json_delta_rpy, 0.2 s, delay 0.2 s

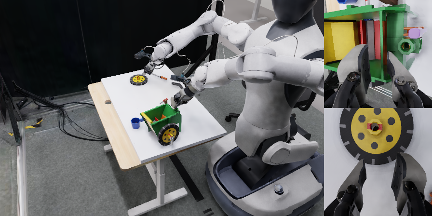R 370 -693 71, 34 -45 -83, -83 -56 -4, 34. L 398 -212 159, 48 -36 -80, -87 -7 -49, 19. Camera 880 695 971, -32 -71 -63, -91 41 0

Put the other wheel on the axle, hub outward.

{"right": {"position": {"x": 5.0, "y": -5.1, "z": -1.2}, "rotation": {"roll": 0.1, "pitch": 1.3, "yaw": -1.5}}, "left": {"position": {"x": 0.5, "y": 0.2, "z": 0.1}, "grip": 0.14}}
